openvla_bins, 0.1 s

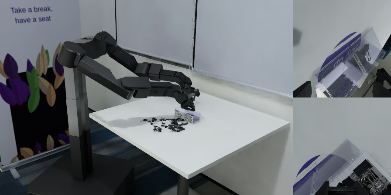R 287 67 1917, 65 60 47, -2 62 -78, 23. L 293 30 2087, 13 81 -57, 50 -56 -67, 60. Camera 802, 0 -94 -34

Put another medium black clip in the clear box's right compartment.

128 128 128 128 128 128 50 128 128 128 128 128 128 154
